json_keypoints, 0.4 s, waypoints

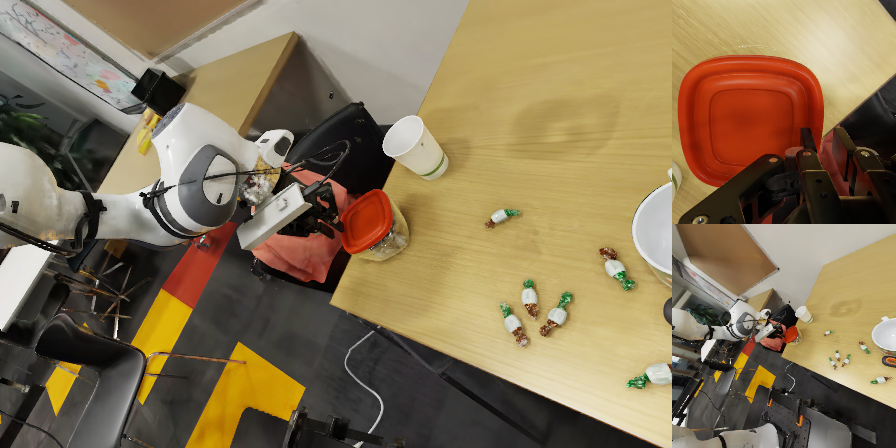R 530 83 106, 0 0 -100, -50 87 0, 19. Camera 229 -514 604, 37 71 -60, 26 -70 -67
{"arm": {"points": [530.5, 82.9, 226.5, 540.2, 66.1, 106.4, 520.6, 100.3, 106.5]}}

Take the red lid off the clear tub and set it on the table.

{"arm": {"points": [531.9, 82.6, 219.5, 541.5, 65.3, 99.4, 521.8, 100.2, 99.5]}}
